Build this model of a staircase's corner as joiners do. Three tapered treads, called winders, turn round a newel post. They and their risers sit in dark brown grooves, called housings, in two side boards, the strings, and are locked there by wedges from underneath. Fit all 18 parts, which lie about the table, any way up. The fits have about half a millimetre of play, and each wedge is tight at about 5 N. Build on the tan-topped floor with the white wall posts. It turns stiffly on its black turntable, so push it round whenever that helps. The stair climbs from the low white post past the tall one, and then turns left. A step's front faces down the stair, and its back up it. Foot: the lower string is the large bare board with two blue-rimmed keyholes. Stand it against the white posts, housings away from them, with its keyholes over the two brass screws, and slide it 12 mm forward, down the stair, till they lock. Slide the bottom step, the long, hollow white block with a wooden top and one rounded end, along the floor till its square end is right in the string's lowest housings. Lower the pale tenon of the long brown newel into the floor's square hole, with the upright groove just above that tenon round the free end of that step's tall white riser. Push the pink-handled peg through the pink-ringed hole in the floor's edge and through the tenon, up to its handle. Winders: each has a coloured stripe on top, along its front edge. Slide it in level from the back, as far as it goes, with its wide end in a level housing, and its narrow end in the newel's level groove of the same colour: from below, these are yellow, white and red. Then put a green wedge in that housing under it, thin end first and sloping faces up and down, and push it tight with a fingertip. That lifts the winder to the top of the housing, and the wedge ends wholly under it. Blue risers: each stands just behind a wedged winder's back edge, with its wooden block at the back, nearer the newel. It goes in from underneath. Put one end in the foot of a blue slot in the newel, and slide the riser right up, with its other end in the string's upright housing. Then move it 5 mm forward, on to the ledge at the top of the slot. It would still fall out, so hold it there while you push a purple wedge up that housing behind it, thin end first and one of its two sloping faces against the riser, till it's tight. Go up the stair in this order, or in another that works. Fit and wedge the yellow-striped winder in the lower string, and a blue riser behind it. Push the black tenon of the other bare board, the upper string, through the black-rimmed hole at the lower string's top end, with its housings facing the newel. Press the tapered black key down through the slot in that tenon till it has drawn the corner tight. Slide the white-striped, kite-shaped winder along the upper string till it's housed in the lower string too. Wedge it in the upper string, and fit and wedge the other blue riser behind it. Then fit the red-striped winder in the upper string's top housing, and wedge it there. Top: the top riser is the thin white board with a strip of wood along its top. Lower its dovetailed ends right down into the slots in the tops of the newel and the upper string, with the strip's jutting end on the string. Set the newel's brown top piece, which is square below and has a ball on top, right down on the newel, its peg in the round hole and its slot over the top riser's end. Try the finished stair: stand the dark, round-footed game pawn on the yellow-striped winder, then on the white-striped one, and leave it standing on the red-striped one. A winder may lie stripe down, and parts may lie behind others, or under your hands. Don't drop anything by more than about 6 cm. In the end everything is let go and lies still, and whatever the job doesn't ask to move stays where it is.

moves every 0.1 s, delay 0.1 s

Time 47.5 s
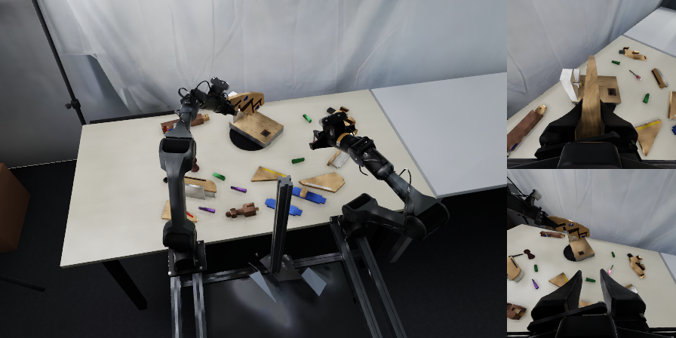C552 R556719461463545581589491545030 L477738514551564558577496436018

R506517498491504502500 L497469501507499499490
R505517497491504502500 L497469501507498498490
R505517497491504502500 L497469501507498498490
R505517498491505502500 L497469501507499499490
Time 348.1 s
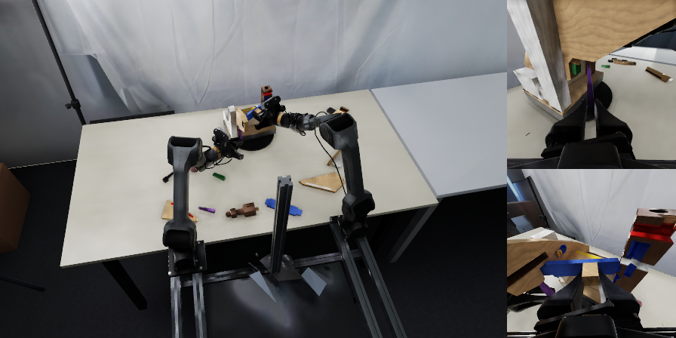C552 R503754521433538564569500572022 L487775503566524571573499432010

L505503509499498502491
L504502508
L502500506
L501498505
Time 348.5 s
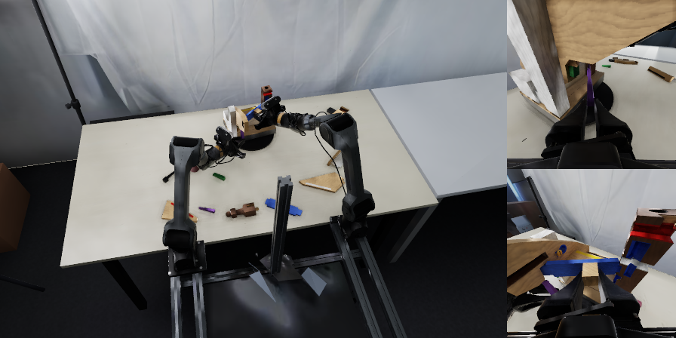C552 R503754521433538564569500572022 L488775504566526571573500432010

L501499504
L501498504
L501498504
L500498504
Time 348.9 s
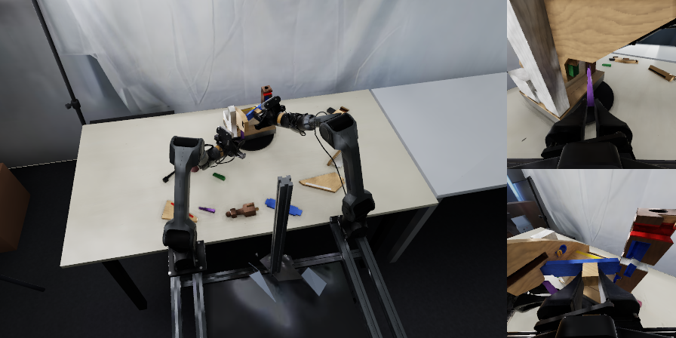C552 R503754521433537564569500572022 L488775504565526571574500432010

L500497504
L500497504
L501498504
L500498504
L500498504
L501498504
L500498504
L500498504
L501498504
L500498504
L500498504
L500498504
L500498504
L500498504
L501498503
L501499502
hold
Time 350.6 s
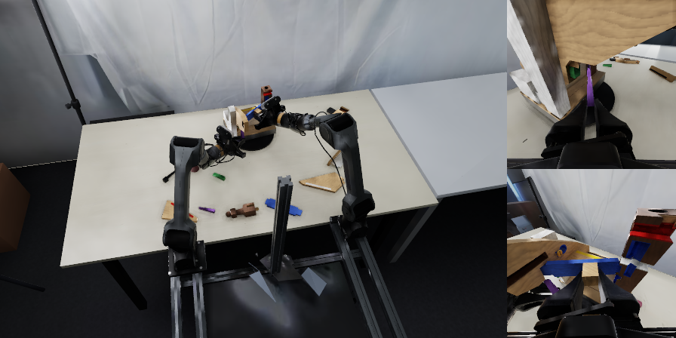C552 R503754521433537564569500573022 L488775505565527571574500433010

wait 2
L500498501
L500496500
L500494500
L501492500
L501492500
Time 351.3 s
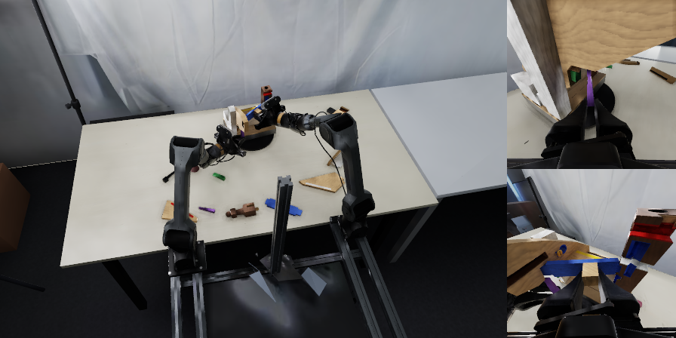C552 R503754521433537564569500573022 L488773506564526572574500433010

L501493500501500500491
L500492499
L500491499
L499491499
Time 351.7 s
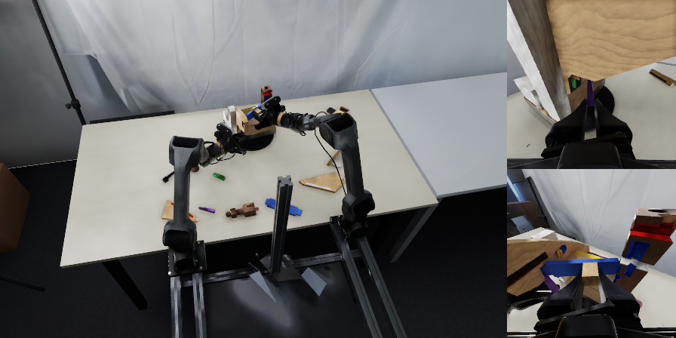C552 R503754521433537564569500573022 L489771506564526572575501433010

L498492499
L499490499
L499487500502501498491
L499486500502501498491
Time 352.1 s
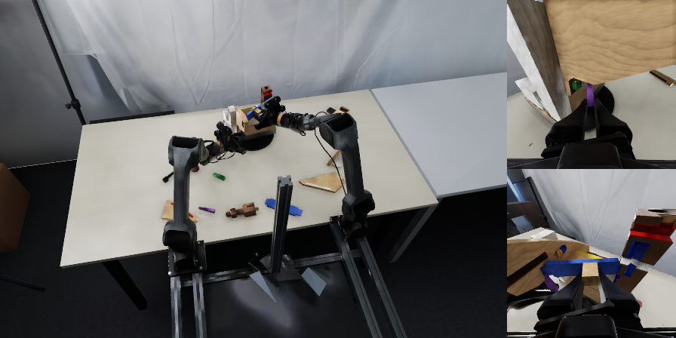C552 R503754521433537564569500573022 L488770506564528572575501433010

L500485500503501497491
L500483501504501497491
L500483501504501498491
L500481501505501497491
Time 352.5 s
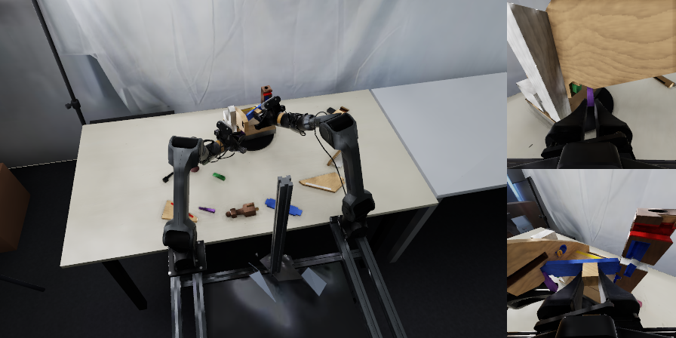C552 R503754521433537564569500573022 L488769506564527572575500433010

L501479502506501497491
L501476502507501497491
L501475502507501496491
L501472503508501496491
L501469503508501496491
L502467503509501495491
L502465504510501495491
L502462504510502494491
L502459504511502494491
L502458505511502494491
L502459505511502494491
L502458505512502494491
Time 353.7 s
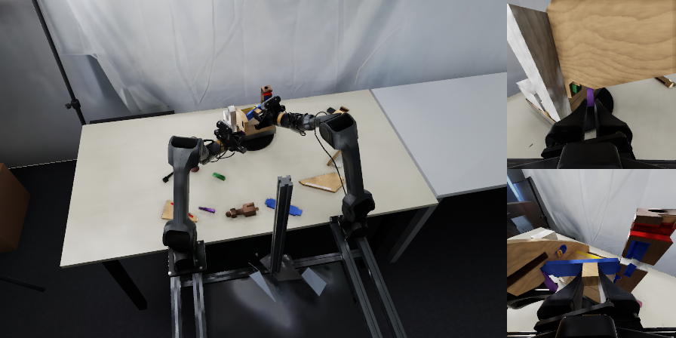C552 R503754521433537564569500573022 L488769505564528572575500433010

L502461504511502494491
L502465504510502495491
L502465504510501495491
L502467504509501495491
L502470503509502496491
L502473503508502496491
L501476502507501496491
L501478502506501497491
L501481501506501497491
L501484501505501497491
L501484501505501498491
L501486501504501498491
L501489500504501498491
L501492499503501499491
L500494499
L500497498501501499491
L500498498
L500497499
L500497499
L500497498
L500497498
L500497498
L500497498
L500497498
L500497498
L500497499
L500497499
L500502499500501500491
L500506500
L501505500
L501504500501501499491
L501499501502501499491
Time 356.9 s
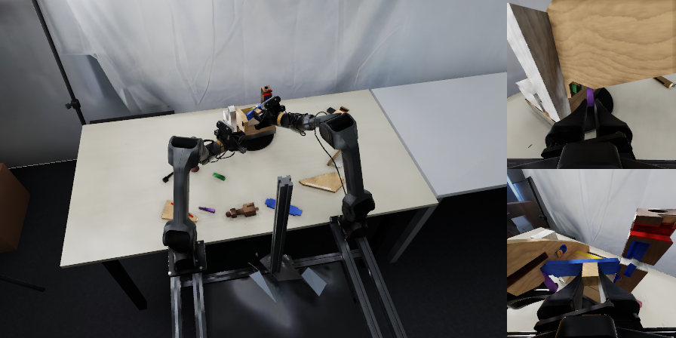C552 R503754521433537564569500573022 L489769505565527572574499433010

L502493502503501498491
L502489503505501498491
L503484504506501497491
L503479505507501497491
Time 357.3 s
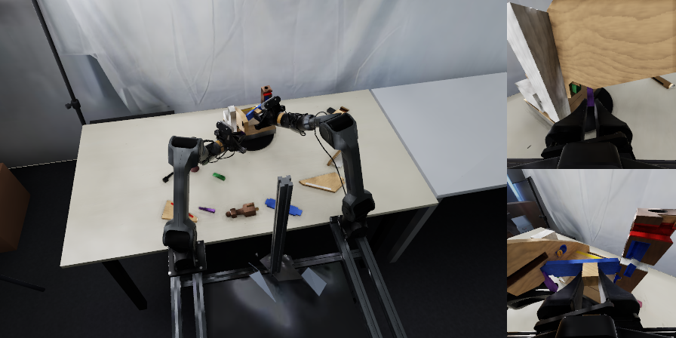C552 R503754521433537564569500573022 L489769505565526571574499433010

L504475505508501496491
L504473505508501496491
L504472506509501496491
L503477505508501497491
L503481504506501497491
L502490503504501498491
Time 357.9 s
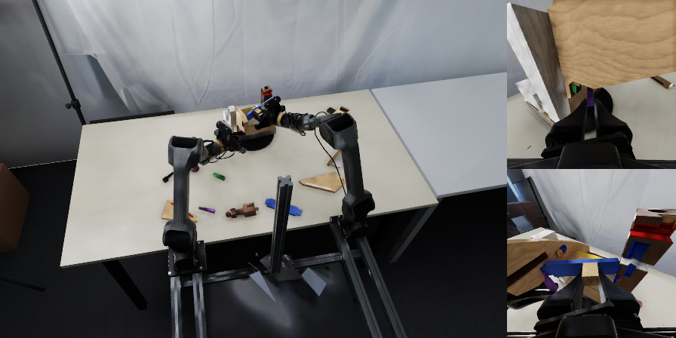C552 R503754521433537564569500573022 L489769506565526572574499433010

L502497501502500499491
L501497501
L501502500500500500491
L500507499499500501491
L500510498498500501491
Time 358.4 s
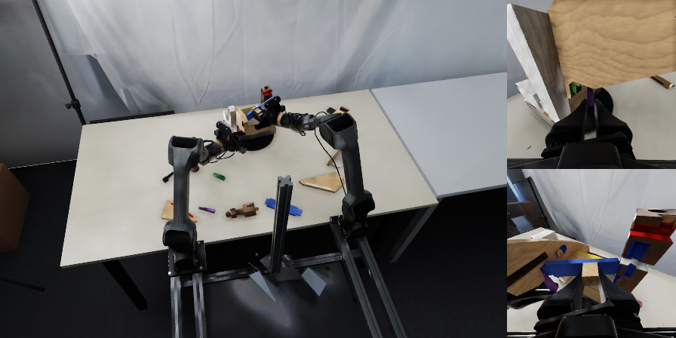C552 R503754521433537564569500573022 L489769505565525571574499433010

L500513498497500502491
L499512498497500502491
L499515497496500502491
L499518496496500503491
L498520496495500503491
L498523495494500504491
L498523495494500503491
L498523495494500503491
L498522495495500504491
L498522495494500504491
L498523495494500504491
L498523495494500503491
L498523495494499503491
L498523495494500504491
L498522495495500504491
L498523495494500504491
L498523495494500504491
L498522495494500503491
L498522495495500503491
L498523495494500504491
L498522495494500504491
L498522495494500504491
L498522495494499504491
L498522495494499503491
L498522495495500503491
L498522496495499504491
L498521496495499504491
L499520496495500503491
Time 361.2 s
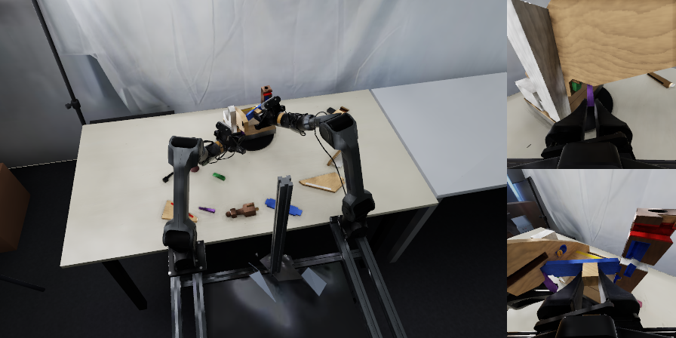C552 R503754521433537564569500573022 L488770505565526571574499433010

L498520497495499503491
L498520497495499503491
L498520497495500503491
L498520497495499503491
L499511498497500502491
L499502499500501500491
L499499500501500499491
L500496501502500499491
L501490503504501498491
L502483504505501497491
L502477505507501497491
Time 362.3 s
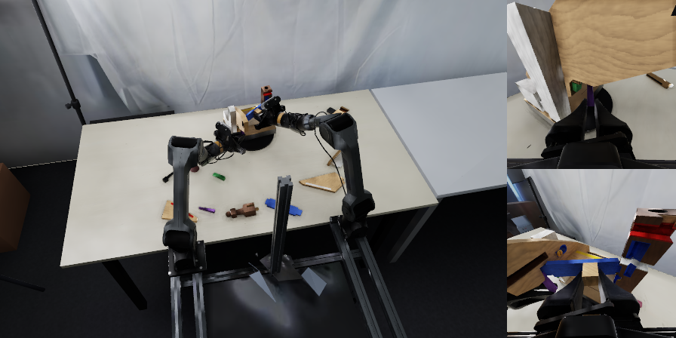C552 R503754521433537564569500573022 L488769505566524571574499432010

L503471506509501496491
L504465507510501495491
L504458508512501494491
L504456508513501494491
L505453508513501494491
L504460508511501495491
L504467507510501495491
L503478505507501497491
L502487504504500499491
L502487504504500498491
L502494502502500499491
L501500501500500500491
L501504500499500501491
L500507500
L500507500
L500509499498500502491
L500512498497500502491
L499515498496500502491
L499518497496500503491
L499520497495500503491
L499521496495500503491
L499520497495499503491
L499520497495500503491
L499520496495500504491
L499520497495499503491
L499520496495500503491
L498520497495500503491
L498520497495499503491
L499520497495500503491
L499520496495500504491
L499520496495500503491
L499520496495500503491
L499520497495500503491
L499520497495500503491
L499520497495499503491
L499520496495500503491
L499520496495500504491
L499520497495499503491
L499520497495500503491
L498520497495500504491
L498520497495499503491
L499520497495499503491
L499520496495500504491
L499520497495500503491
L498520497495499503491
L499520497495499503491
L499520497495500503491
L498519497495499503491
L498519497495499503491
L499519497495500503491
L498519497495499503522
L498519497495499503522
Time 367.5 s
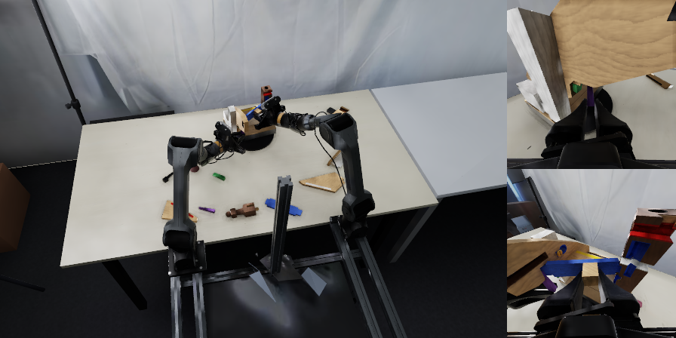C552 R503754521433537564569500572022 L488768505566524571574499432016

L499519497495500503515
L499517498496499503500
L499516498496499503500
L499516498496500503500
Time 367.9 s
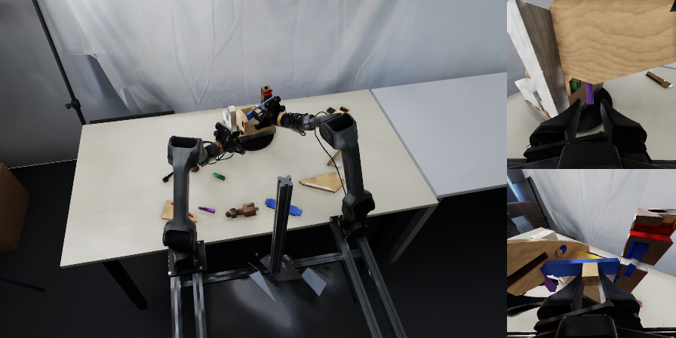C552 R503754521433537564569500572022 L488769505566524571574498432031

L498516498496499503500
L498515498496499503500
L493514493496499503500
L488512489496499503500
L487510486497499503500
L491505490
L494503492
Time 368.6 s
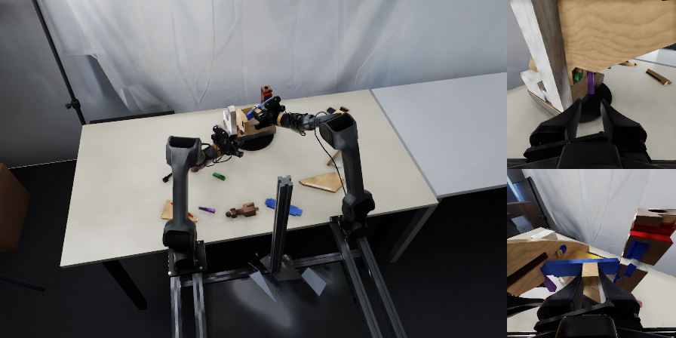C552 R503754521433537564569500572022 L485771502565527571574497433031

L494504492
L494505491
L494505491
L494505492
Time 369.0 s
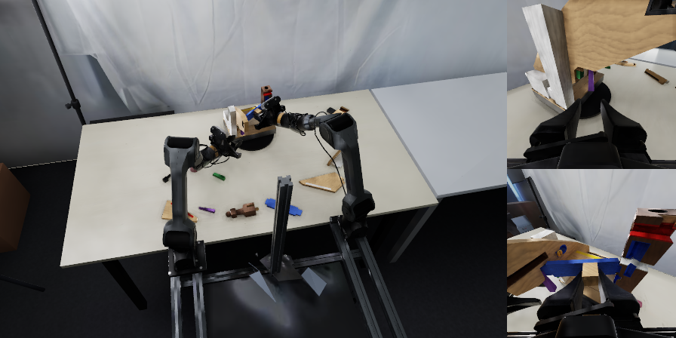C552 R503754521433537564569500572022 L483770500565526571575497433031

L494504492
L495505493
L498506495
L499506497
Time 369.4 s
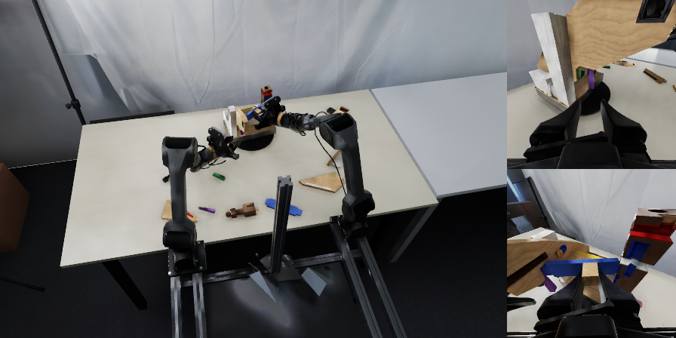C552 R503754521433537564569500572022 L481770498565526571575497433031

L500506497
L500506497
L500507498
L500507498
L500507498
L500507498
L500507498
L500507498
L500506498
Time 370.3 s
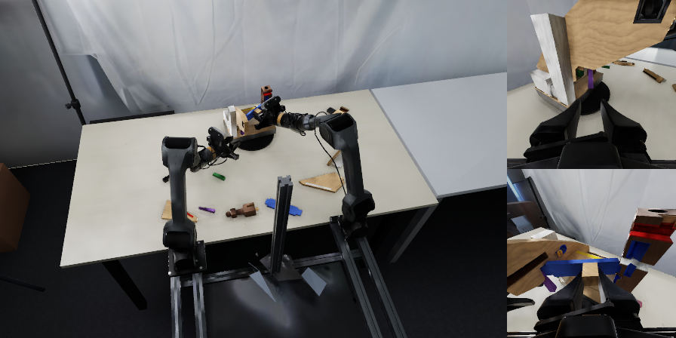C552 R503754521433537564569500572022 L482770497565526571574498433031

L499505499
L499505499
L500505499
L499505500
L499505500
L499505500
L499505500
L499505500
L499505500
L499504500
L499504500
L500503500
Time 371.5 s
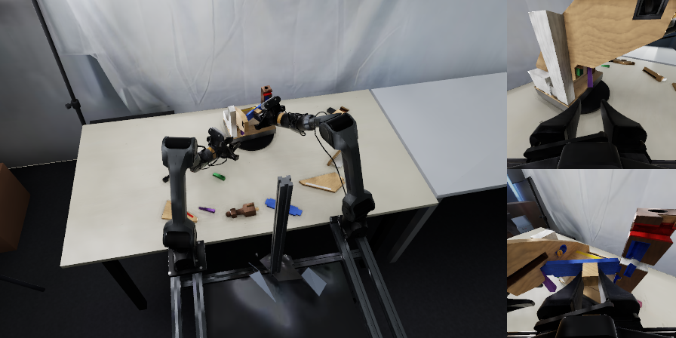C552 R503754521433537564569500572022 L481770497565527571574498433031

L500503500
L500502500
R501501499 L500502500
R501502499 L500502500
R501502499499500499490 L500502500
R501503499 L500502500
R501503499499500500528
R501502499499500500528
R501502499499500499518
